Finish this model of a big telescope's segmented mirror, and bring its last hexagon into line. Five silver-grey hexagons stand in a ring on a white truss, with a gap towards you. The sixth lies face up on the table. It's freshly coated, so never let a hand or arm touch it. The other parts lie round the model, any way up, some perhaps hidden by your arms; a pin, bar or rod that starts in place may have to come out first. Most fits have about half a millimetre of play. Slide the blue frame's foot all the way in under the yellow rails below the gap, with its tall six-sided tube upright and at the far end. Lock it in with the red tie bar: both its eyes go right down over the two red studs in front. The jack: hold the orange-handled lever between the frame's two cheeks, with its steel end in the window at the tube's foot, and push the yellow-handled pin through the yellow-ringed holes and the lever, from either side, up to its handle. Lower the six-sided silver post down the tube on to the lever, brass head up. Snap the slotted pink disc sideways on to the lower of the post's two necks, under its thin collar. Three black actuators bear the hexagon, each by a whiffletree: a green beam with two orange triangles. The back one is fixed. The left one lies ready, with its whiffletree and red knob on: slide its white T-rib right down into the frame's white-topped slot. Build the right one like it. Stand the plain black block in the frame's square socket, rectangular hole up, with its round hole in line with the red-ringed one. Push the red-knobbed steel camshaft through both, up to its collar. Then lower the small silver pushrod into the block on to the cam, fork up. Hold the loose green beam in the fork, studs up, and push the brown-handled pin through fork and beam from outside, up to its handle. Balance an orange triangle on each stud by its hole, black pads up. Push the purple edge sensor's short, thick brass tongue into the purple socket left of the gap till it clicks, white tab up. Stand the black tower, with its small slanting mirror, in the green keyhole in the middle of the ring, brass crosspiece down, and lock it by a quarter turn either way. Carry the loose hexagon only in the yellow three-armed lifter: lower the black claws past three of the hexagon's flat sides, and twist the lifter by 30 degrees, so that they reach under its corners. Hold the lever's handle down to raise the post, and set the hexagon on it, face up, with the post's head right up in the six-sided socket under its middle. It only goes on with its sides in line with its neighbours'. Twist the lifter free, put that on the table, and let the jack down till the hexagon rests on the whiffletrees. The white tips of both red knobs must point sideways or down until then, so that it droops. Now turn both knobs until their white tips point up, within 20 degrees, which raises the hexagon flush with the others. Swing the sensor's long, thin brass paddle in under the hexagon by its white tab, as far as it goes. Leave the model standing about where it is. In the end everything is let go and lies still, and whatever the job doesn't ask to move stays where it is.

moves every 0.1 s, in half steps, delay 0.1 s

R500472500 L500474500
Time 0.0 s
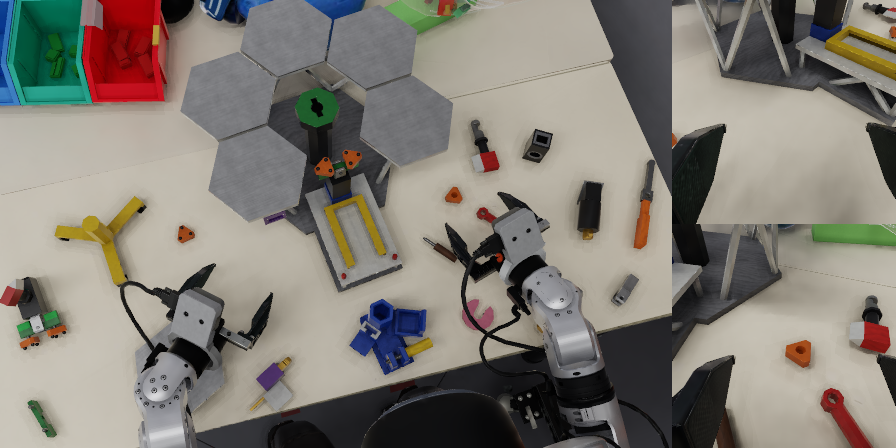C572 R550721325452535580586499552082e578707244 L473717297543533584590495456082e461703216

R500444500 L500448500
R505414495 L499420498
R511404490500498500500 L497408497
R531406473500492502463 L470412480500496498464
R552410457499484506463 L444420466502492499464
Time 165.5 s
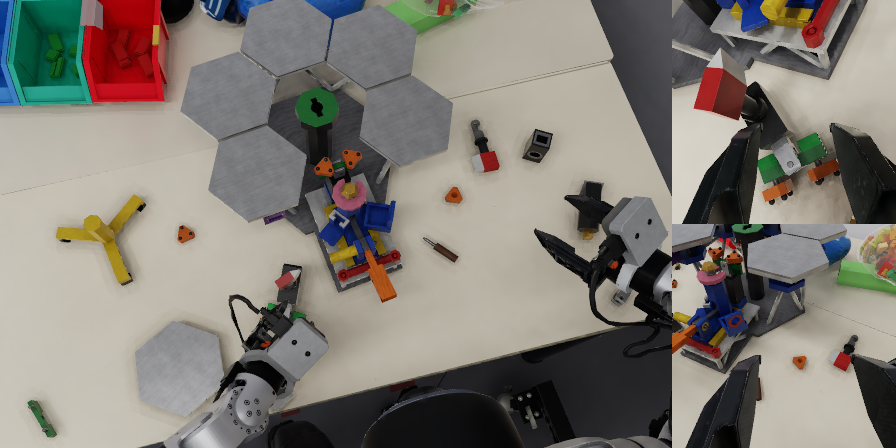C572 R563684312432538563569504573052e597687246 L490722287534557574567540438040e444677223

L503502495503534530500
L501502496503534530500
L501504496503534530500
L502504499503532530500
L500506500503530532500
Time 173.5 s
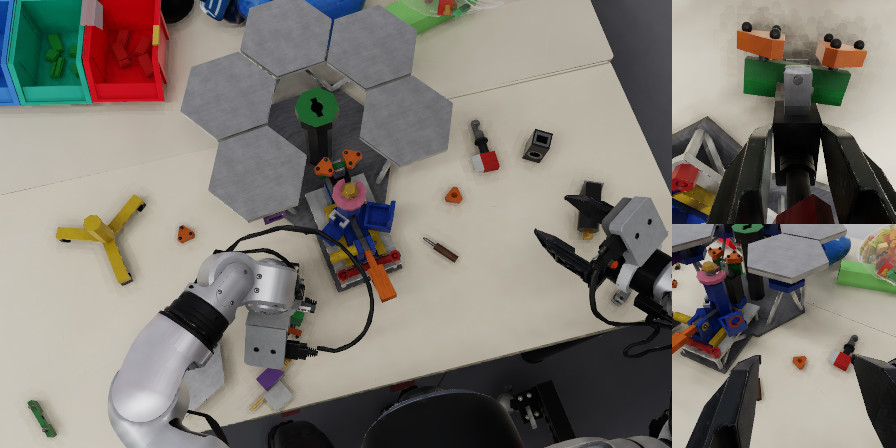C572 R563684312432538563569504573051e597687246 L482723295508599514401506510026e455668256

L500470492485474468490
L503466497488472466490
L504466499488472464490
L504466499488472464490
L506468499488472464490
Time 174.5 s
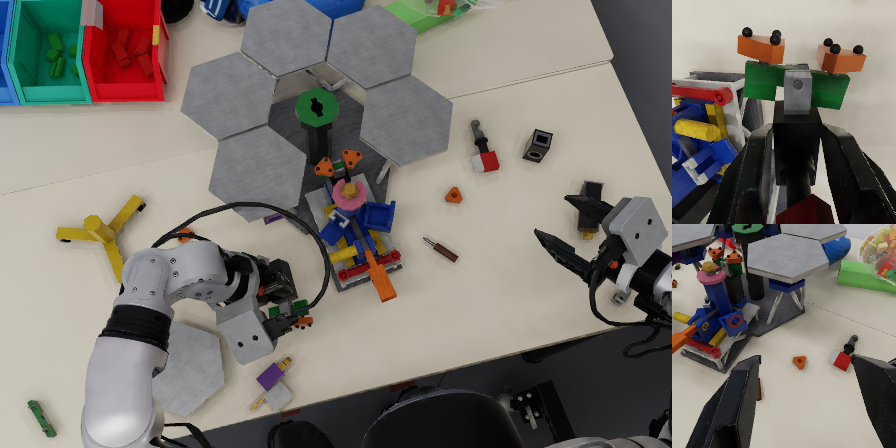C572 R563684312432538563569504573051e597687246 L483715293549587507420548463026e451665251

L505474503486470464490
L505476503484470465490
L507476506484470465490
L506476508486470464490
L506476510486470464490
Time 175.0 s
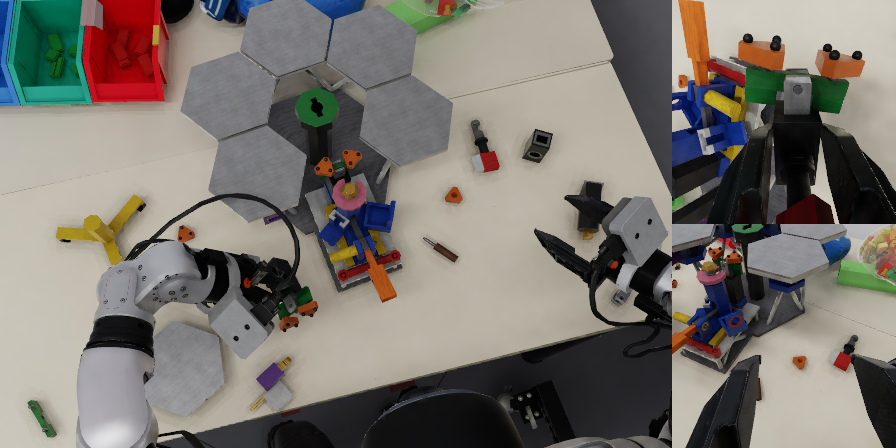C572 R563684312432538563569504573051e597687246 L484711293567573510444559442026e449667248

L508474510486470464490
L507474512488470464490
L507476512488470464490
L511476513488470464490
L511474515486470464490
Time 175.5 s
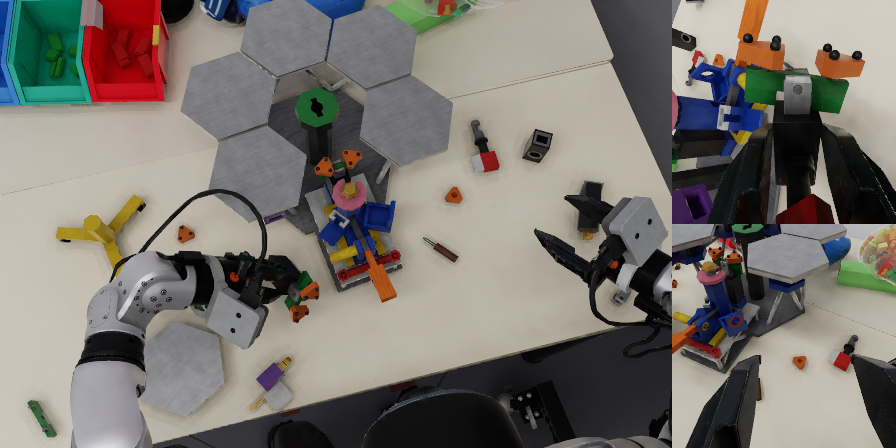C572 R563684312432538563569504573051e597687246 L486708294578559519471562427026e448668246

L511476515486470464490
L510476517487470462490
L510478517488470464490
L510478519488470464490
L512478519488470464490
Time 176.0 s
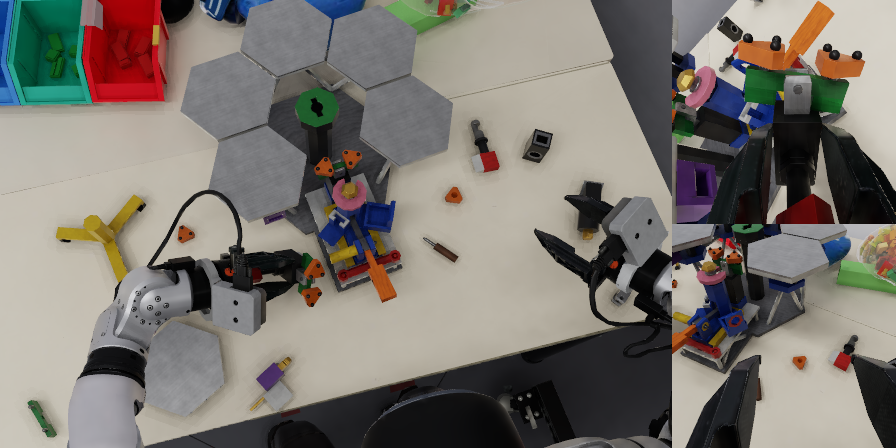C572 R563684312432538563569504573051e597687246 L489705297585541532503557418026e447670243

L512480519486470464490
L512480519486470464490
L511482521486470464490
L511482521488470464490
L511482523488470464490
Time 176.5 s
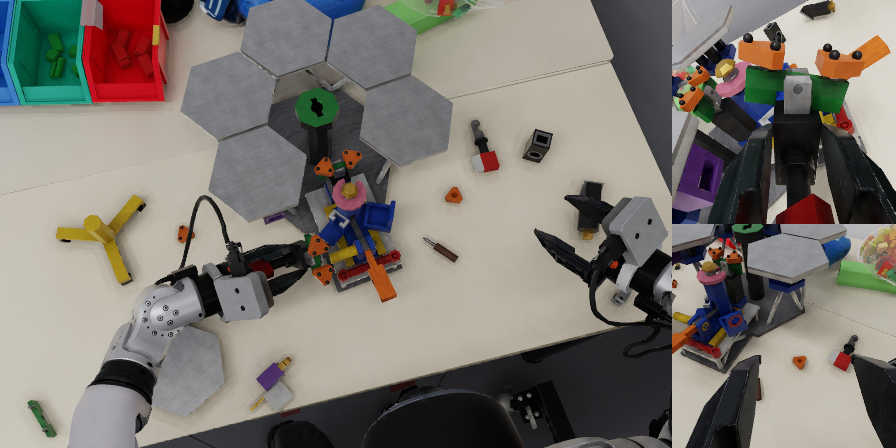C572 R563684312432538563569504573051e597687246 L493703301584524548535543417026e446672241

L513484522488470466490
L513484524486470466490
L515486522486472464490
L517486525486472464490
L519488525488472464490
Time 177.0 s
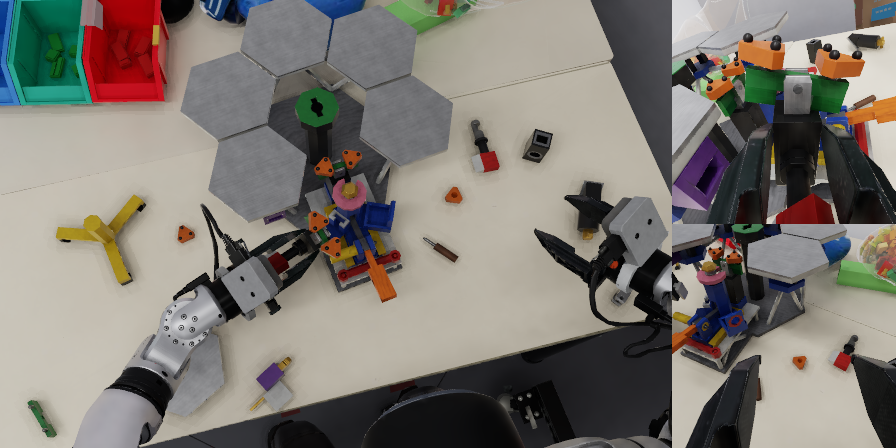C572 R563684312432538563569504573051e597687246 L497701307576511564561522424026e446674240

L517486525490472467490
L511488515494482476490
L509486514495484480490
L509488514495486480490
L513488514495484478490
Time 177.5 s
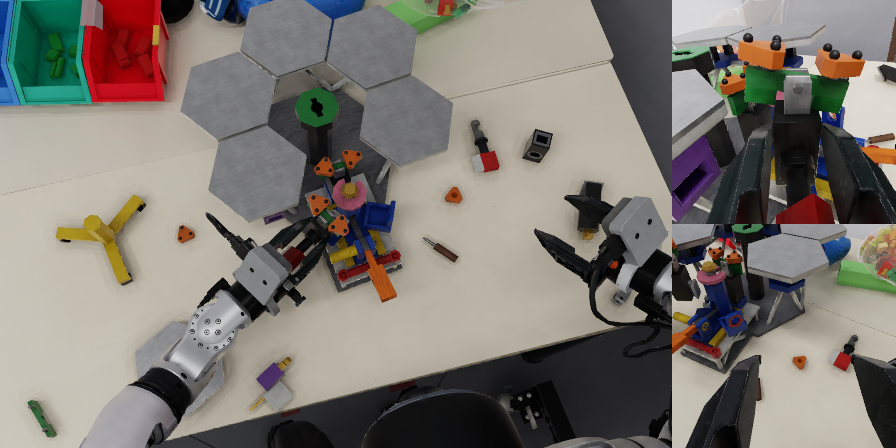C572 R563684312432538563569504573051e597687246 L500701311565504576576504435026e447677241

L508488510498490483490
L505494505500496490490
L503500503503498495490
L501502502
L502496500
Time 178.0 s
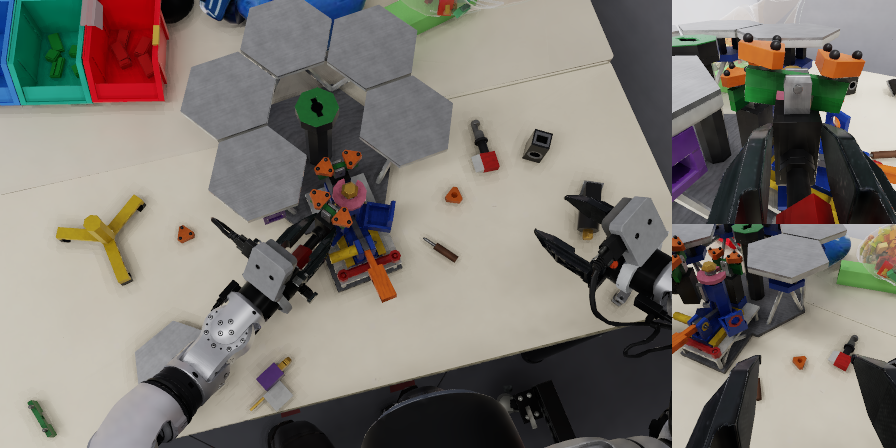C572 R563684312432538563569504573051e597687246 L501702313561502579579498439026e448679242

L502492500
L504488499
L504488499
L504488499
L504490499
L502490499
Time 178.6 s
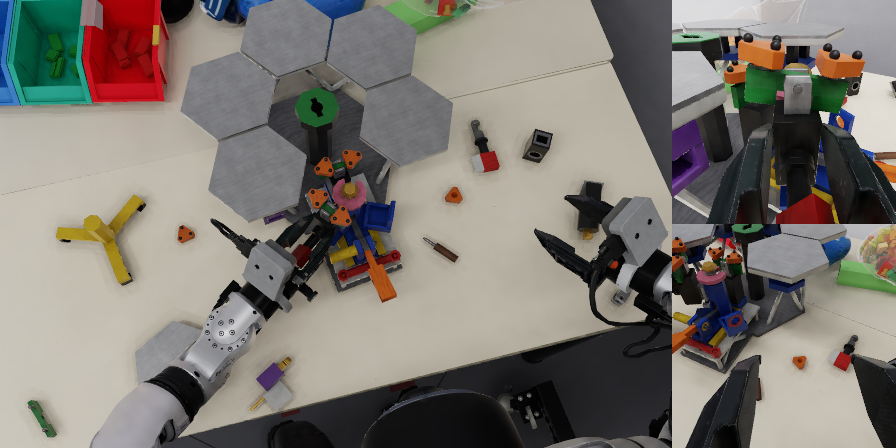C572 R563684312432538563569504573051e597687246 L501702313561502579579498439026e449680242

L502490499
L502494499
hold
hold
hold
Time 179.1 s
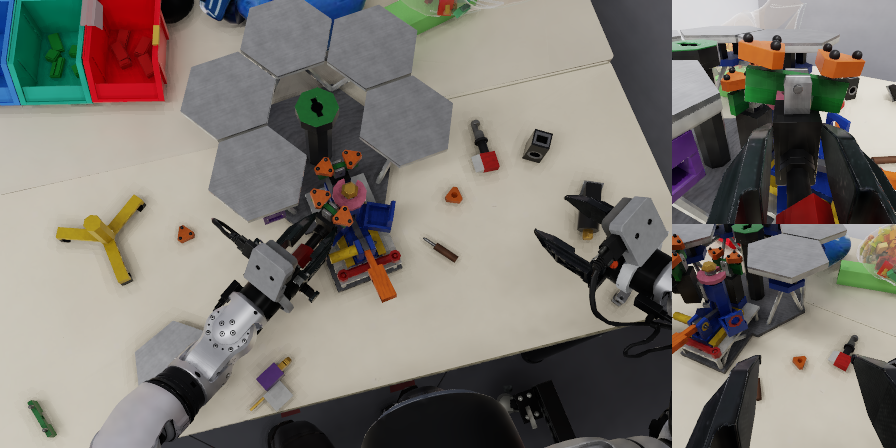C572 R563684312432538563569504573051e597687246 L501701313561500579579498439026e449680242

hold
L498504500
L500506498
L498508500
L500512500
L500514500
L502514499
L502516499
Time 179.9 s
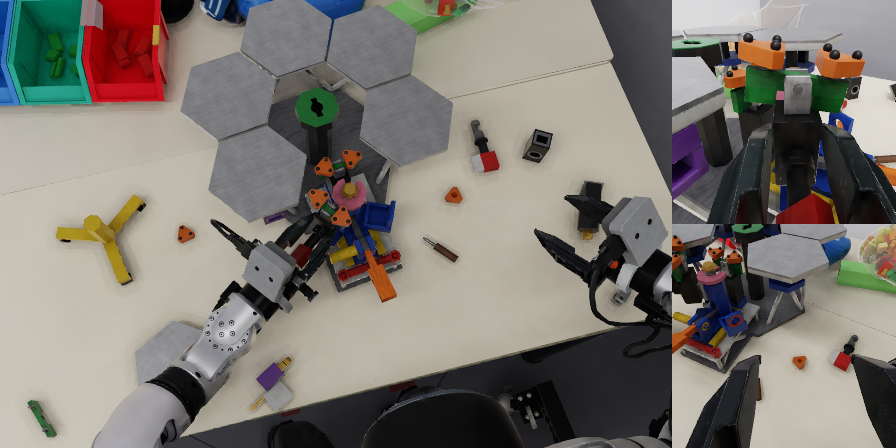C572 R563684312432538563569504573051e597687246 L501702313561500579579499439026e449681242

L502520499
L502524500
L502526500
L500500500500500500490
L500500500500500500490
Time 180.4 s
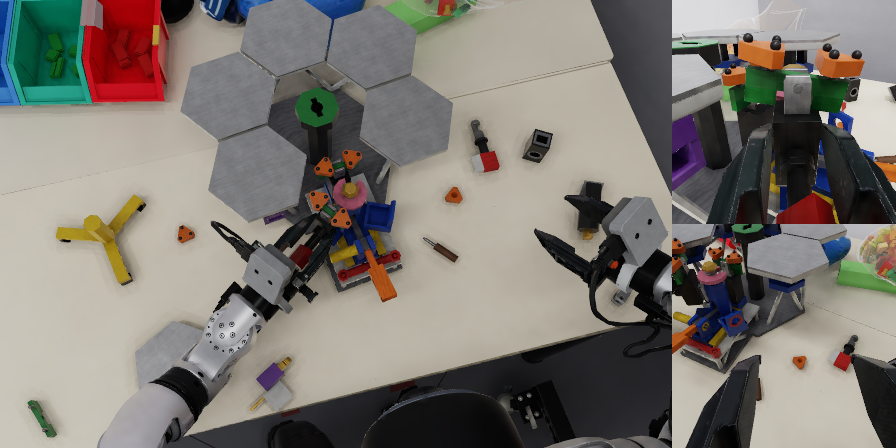C572 R563684312432538563569504573051e597687246 L501703313562497579579500438026e450682243

hold
hold
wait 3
L502500500498500501490
L502496499496500501490
L504494499493500502490
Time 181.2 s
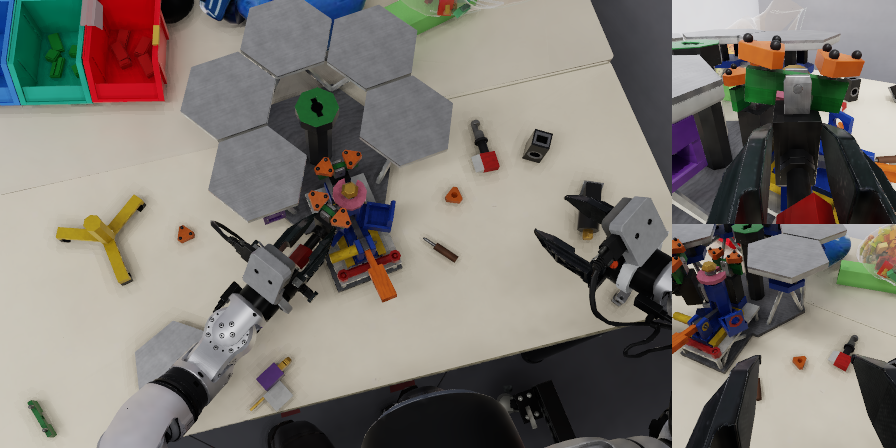C572 R563684312432538563569504573051e597687246 L501702313562498579579500438026e450682243

L504490501493500502490
L501494502
hold
hold
hold
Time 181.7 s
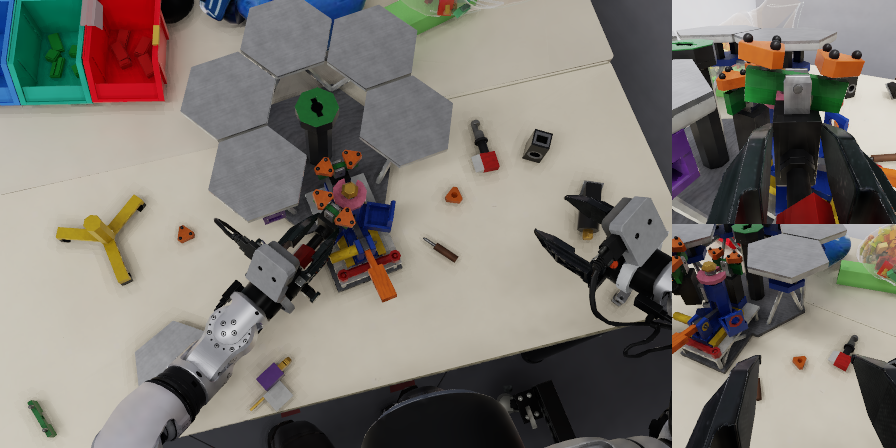C572 R563684312432538563569504573051e597687246 L502702313562500578578499438026e449680243

hold
hold
hold
hold
L497500497499500498490
L495500497
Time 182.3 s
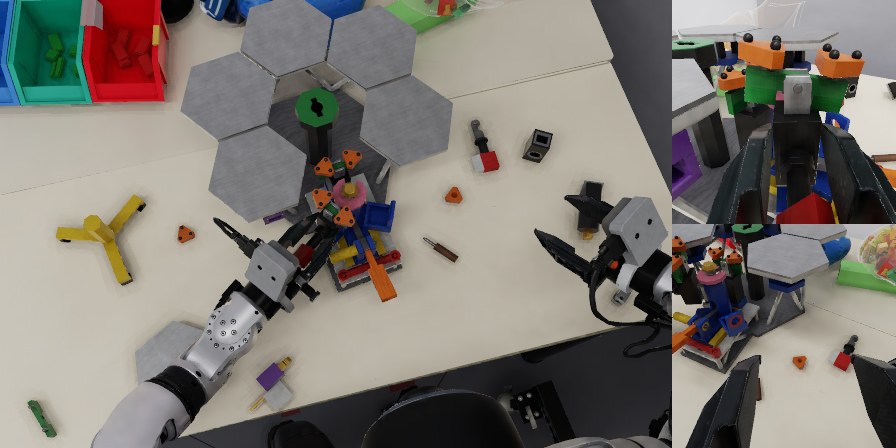C572 R563684312432538563569504573051e597687246 L501701313562501579579499438026e449680243

L497502497
L500506498
L500510498
L500512498
L500516498
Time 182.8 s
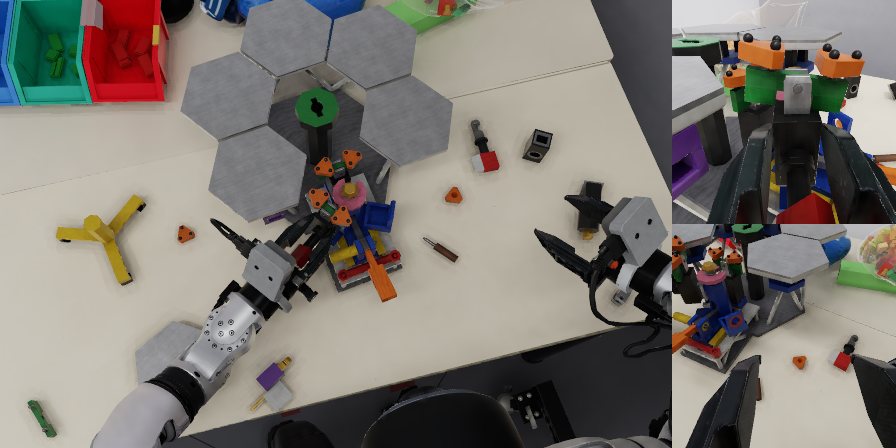C572 R563684312432538563569504573051e597687246 L501702313561501579579498439026e449681242

L502518499
L502520499
L500524498
L500524498
L500500500500500500490
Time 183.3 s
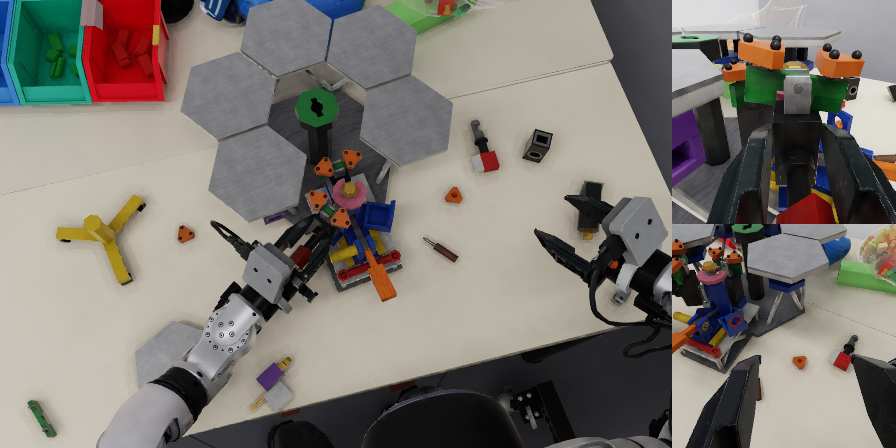C572 R563684312432538563569504573051e597687246 L501703313562497579579498438026e450682243

hold
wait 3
L500500500
L500502500501498502490
L500506500
L500510500
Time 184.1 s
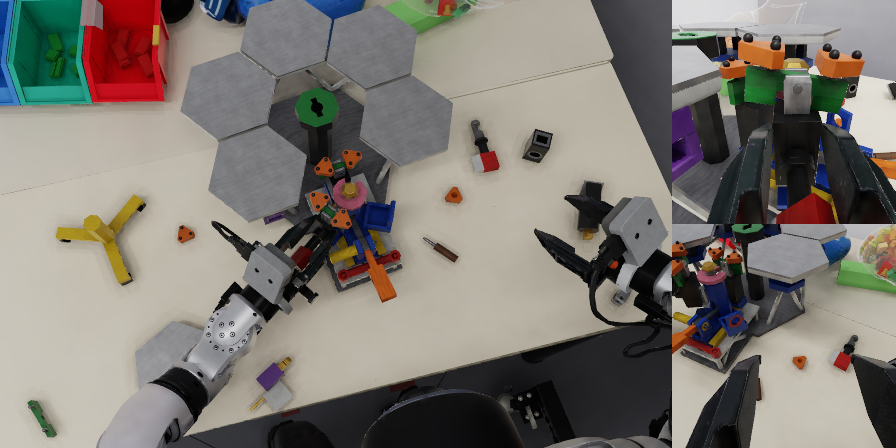C572 R563684312432538563569504573051e597687246 L501703313562499579579498438026e450682243

L498514500
L500520500
L500522502
L500528502
L500500500500500500490
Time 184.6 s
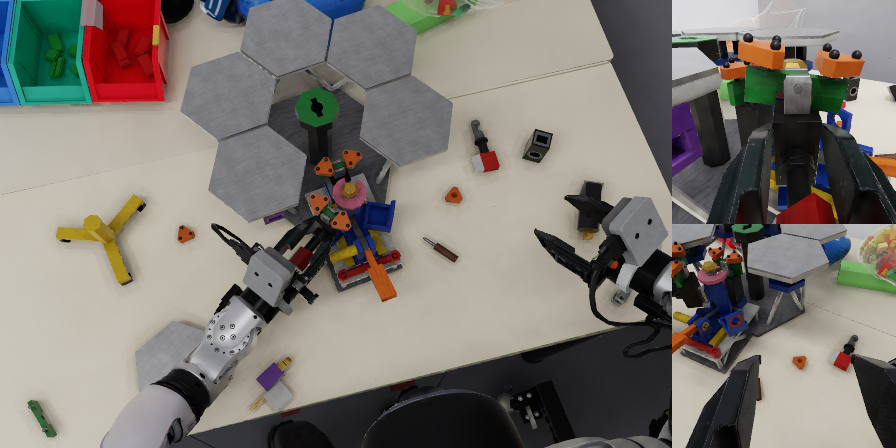C572 R563684312432538563569504573051e597687246 L501704312562495579579499438026e450683243

L500500500
hold
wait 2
L500500502498498501490
L501500502491498502490
L501502502491498502490
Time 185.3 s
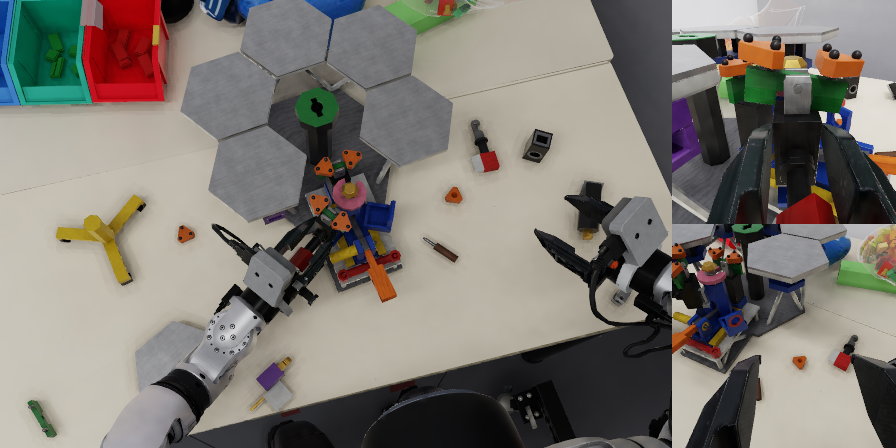C572 R563684312432538563569504573051e597687246 L501704312562498579579500438026e450683242

L500506500
L498514500
L498520501
L500520502
L500526500
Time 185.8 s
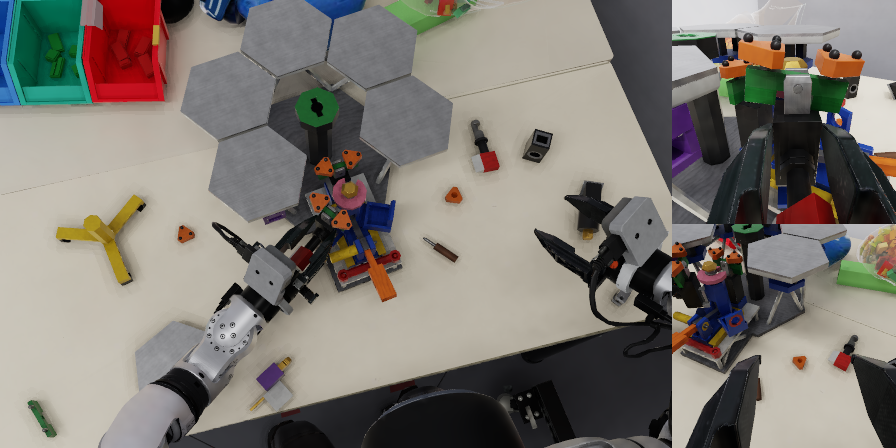C572 R563684312432538563569504573051e597687246 L501704313562497578579499438026e450683243

L500500500500500500490
L500500500
hold
hold
hold
